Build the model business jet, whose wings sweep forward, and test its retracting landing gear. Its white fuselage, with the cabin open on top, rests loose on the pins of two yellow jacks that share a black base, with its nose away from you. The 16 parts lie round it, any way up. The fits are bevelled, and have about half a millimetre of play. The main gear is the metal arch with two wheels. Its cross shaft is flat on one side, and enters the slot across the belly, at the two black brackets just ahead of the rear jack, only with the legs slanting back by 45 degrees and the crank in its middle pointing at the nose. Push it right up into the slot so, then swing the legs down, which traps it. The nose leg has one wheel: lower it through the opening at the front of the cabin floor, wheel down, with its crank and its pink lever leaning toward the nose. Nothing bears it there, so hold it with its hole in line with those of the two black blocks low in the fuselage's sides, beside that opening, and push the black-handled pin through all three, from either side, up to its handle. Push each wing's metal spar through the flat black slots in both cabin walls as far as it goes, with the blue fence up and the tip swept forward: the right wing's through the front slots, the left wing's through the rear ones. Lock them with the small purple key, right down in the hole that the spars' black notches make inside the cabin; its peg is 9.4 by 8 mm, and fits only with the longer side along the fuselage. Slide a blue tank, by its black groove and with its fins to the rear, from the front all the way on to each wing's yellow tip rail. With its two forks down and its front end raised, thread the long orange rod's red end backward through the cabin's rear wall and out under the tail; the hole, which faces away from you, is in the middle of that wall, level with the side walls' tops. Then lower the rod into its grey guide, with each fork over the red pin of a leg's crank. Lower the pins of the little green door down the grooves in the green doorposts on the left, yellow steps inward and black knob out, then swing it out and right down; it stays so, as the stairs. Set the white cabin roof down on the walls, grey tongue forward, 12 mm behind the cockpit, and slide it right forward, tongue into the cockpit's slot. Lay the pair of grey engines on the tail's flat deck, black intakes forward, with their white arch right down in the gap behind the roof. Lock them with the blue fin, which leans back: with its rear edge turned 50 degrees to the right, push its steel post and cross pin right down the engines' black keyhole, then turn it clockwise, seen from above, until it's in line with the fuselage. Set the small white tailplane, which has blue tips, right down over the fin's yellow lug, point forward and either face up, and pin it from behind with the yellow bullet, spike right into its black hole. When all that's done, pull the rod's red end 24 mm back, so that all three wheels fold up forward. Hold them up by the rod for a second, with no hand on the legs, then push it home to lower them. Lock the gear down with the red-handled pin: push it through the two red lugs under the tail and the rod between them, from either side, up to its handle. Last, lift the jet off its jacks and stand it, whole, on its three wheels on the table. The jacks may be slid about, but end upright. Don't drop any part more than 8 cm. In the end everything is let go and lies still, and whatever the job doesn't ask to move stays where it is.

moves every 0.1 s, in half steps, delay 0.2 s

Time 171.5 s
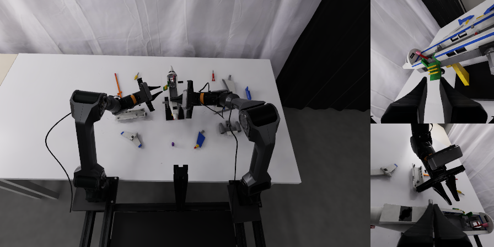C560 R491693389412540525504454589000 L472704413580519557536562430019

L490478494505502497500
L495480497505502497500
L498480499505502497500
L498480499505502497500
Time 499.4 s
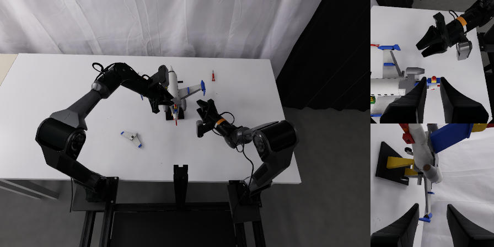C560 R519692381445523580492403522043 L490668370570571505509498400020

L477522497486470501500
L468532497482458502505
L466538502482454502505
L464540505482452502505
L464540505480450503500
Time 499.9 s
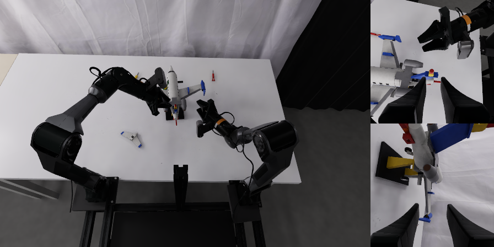C560 R519692381445523580492403522043 L486671368568573511526490404024

L462538505480450503500
L462538505480450503500
L464538503482452502500
L464540503482452504500
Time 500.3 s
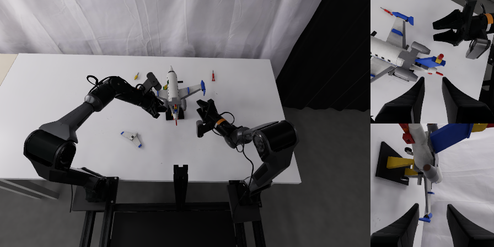C560 R519692381445523580492403522043 L480676368563576520550480416026

L464540503482452504505
L465538500482452504505
L467538500482452502505
L467538500482454502500
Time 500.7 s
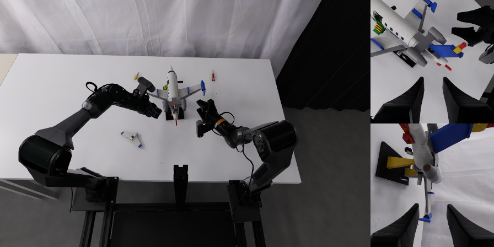C560 R519692381445523580492403522043 L473682368554580527571473435030

L467538500482454502500
L467538498482454502500
L467538498482454504505
L467538498482454504505
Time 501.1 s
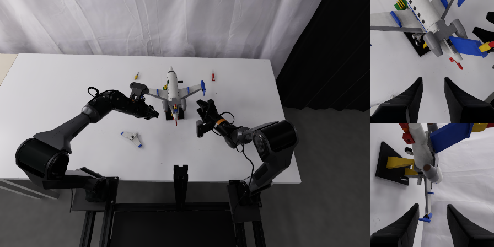C560 R519692381445523580492403522043 L468687367545584531586468460033

L467538498484454504500
L467538498484454502500
L467538498484454502500
L467538498482456502500
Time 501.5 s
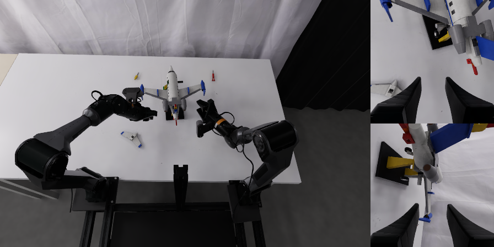C560 R519692381445523580492403522043 L461693366534589532594467491037

L467540498482456504506
L466542496481456505506
L463548492479454505500
L463550490477456506500
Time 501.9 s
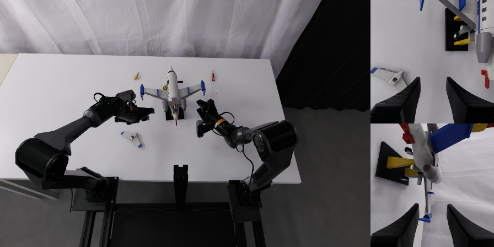C560 R519692381445523580492403522043 L456697366526591532593468515042

L462552488477456506500
L462552488475456506500
L460550487475454506500
L458550487475454506500
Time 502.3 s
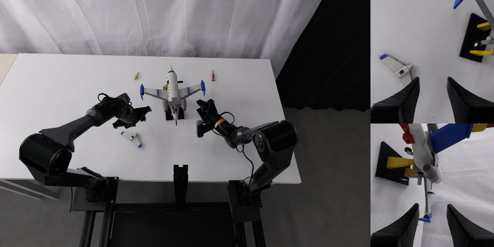C560 R519692381445523580492403522043 L451703364516595527585473545042

L458548487477454506500
L460548487477456506500
L460548487474456504500
L460548487474456504500
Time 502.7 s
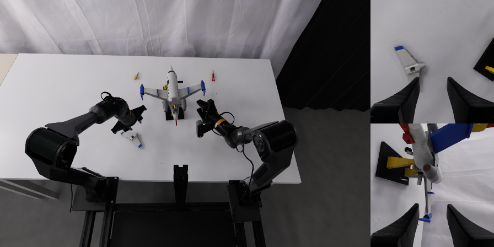C560 R519692381445523580492403522043 L446707364510597521572479566042

L471536489481470505500
L477530491484472504500
L478528493486474503500
L478528495484474504500
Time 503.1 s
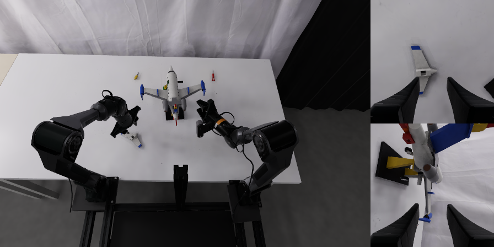C560 R519692381445523580492403522043 L441712362505599512558487581042

L483522496488482503500
L485520495490486502500
L486520495490486502500
L484522494488484503500
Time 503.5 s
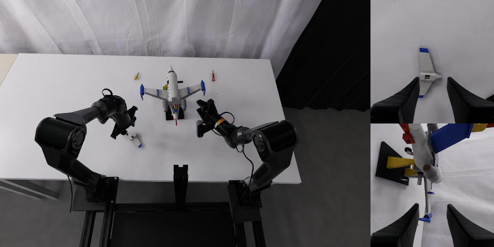C560 R519692381445523580492403522043 L439715362503600508547491588042

L484522494488482503500
L484522494488482503500
L488518495490488502500
L495514495492494502500
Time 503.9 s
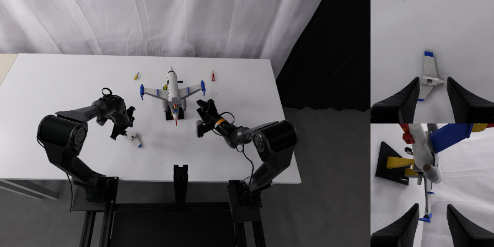C560 R519692381445523580492403522043 L437717362502600504539495592042

L497510495494498501500
L497510497
L497510497
L499510496
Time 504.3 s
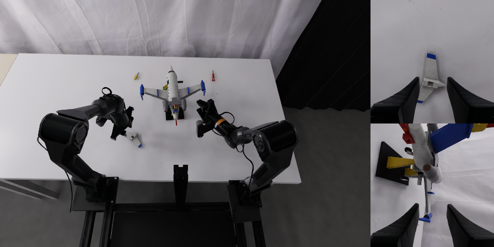C560 R519692381445523580492403522043 L436717361501600503536497593042

L499508496
L499504496
hold
hold
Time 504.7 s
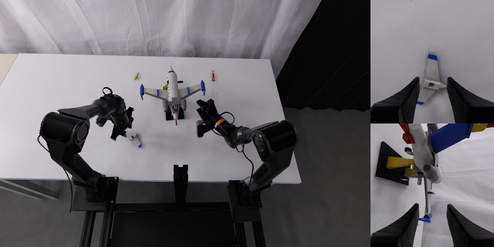C560 R519692381445523580492403522043 L436719361501600501536498593042

hold
L500514500
L500526500
L502534500
L502534500
L502530500
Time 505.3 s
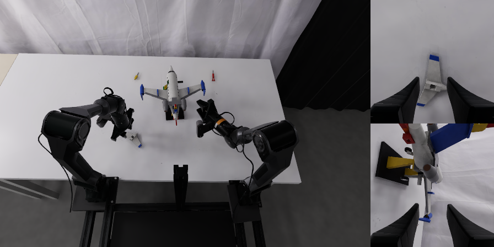C560 R519692381445523580492403522043 L436722361500600499536500593042

L502522500
L502518500
L502520500
L502522500
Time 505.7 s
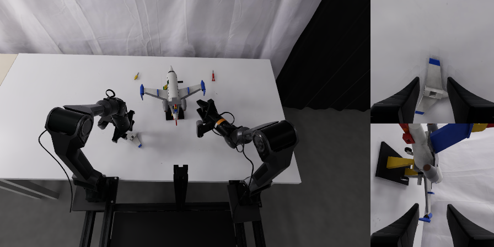C560 R519692381445523580492403522043 L436725361500600500536500593042

L502522500
L504518499
L503512497
L503506497
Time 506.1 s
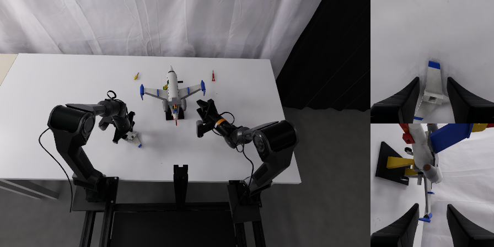C560 R519692381445523580492403522043 L435728361500600500536500593042

L503504497
L503504497
L503504497
L503504497
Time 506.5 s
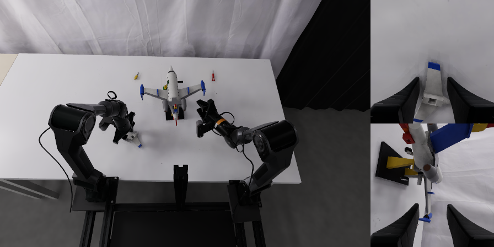C560 R519692381445523580492403522043 L435728361500600500536500593042

hold
hold
hold
hold
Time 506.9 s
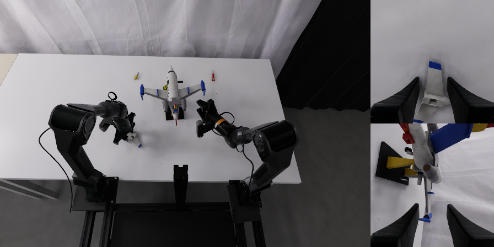C560 R519692381445523580492403522043 L436729361500600500536499593042

L500500500500500498460
L500500500500500498460
L499500502500500500472
L498500500500500500476
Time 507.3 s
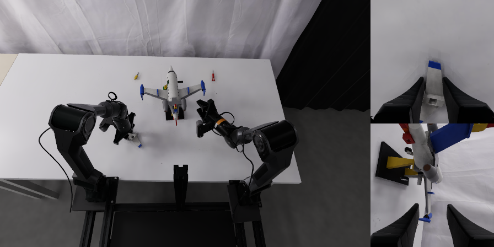C560 R519692381445523580492403522043 L436729360501600500535499594025

L498500500500500500476
L498500500500500500476
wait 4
R492486518496504499500 L498476499
R484472535492506500500 L497454497
R469442551482512504500 L486428475505496497490
R460418555478516509500 L477410454509492496490
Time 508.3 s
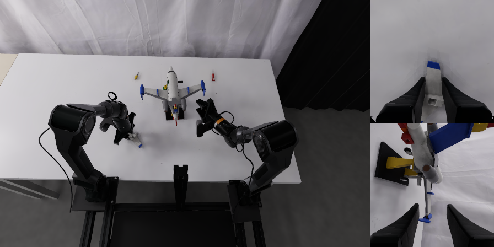C560 R518690383445524580491403523043 L436727360501600500535499594025

R452398538469516516500 L476404479517492494490
R449390518463514519500 L481408509519494493490
R453404493465508519500 L491426549518498496490
R459418475467504516500 L499440572516500496490
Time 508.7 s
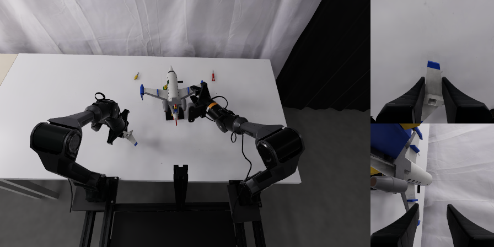C560 R508673391450532580501407538043 L432712358504599510532489594025

R463430468471502515500 L504450585514502499490
R477452475480500511500 L504470559508502498490
R473460480480502511500 L503474557506502501490
R465464484477502514500 L501472564506502501490
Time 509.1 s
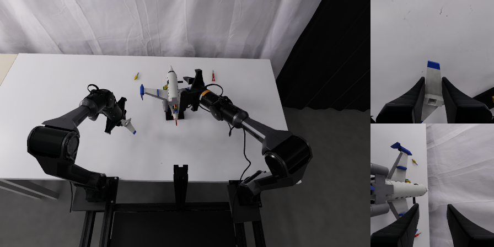C560 R502663388448539576508414550043 L433705370505598518532481593025

R457460486473502517500 L501466580508502500490
R467474490480502511500 L500472560508502500490
R463496501478504509500 L498472560508502500490
R456510515474508510500 L497470566508502500490
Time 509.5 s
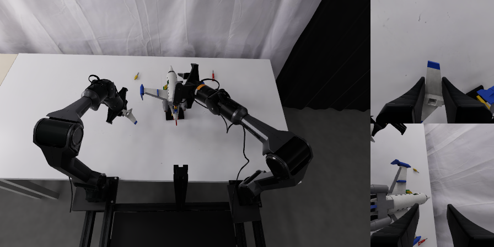C560 R495656386445542572516421559043 L433701381506597523533477591025

R448514523473508508500 L497466581511504502490
R463510517481506505500 L496472559508502500490
R462520523482510504500 L494472559509502502490
R458532531481512507500 L491470566509502502490
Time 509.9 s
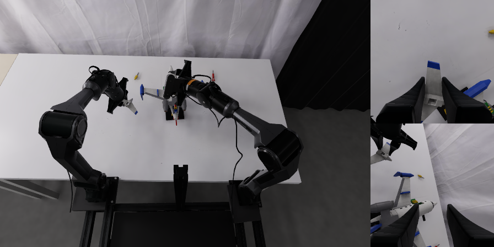C560 R488658389445548569523429567043 L433698391506596527534472590025

R448542541477516508500 L492466580511504502490
R464532529484512504500 L492472560509504502490
R466534529484512504500 L490472560509504502490
R462538532487514505500 L487470567511502503490
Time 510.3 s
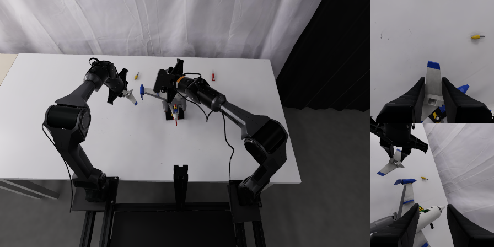C560 R480663395448552567531438572043 L432695402506595532535468588025

R456544537485518508500 L486464579513502503490
R469536526489514505500 L489472558511502503490
R478528520490512502500 L485472557511504503490
R480522519492510502500 L480470564512504505490
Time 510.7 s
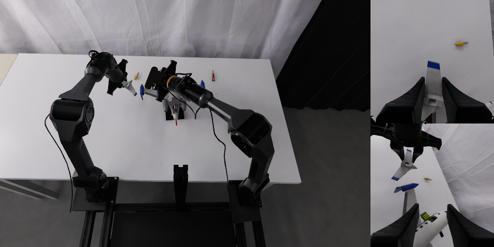C560 R473671400451555567540446574043 L431691414506592538537463585025

R478522522493512504500 L476464580514504505490
R487518515496508501500 L483470558511502503490
R498510509 L479470557512502505490
L476468563514502505490
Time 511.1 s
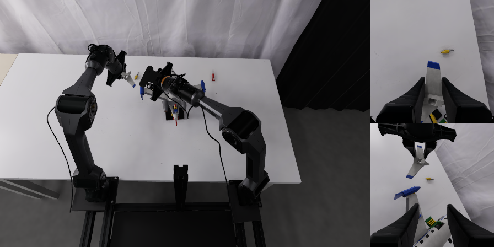C560 R469675402452557567545450574043 L428689424505590543539459582025

R502496501 L471462577516502506490
R502496501 L476470555514502505490
R502498501 L503462547514496497490
L527454545516490488490
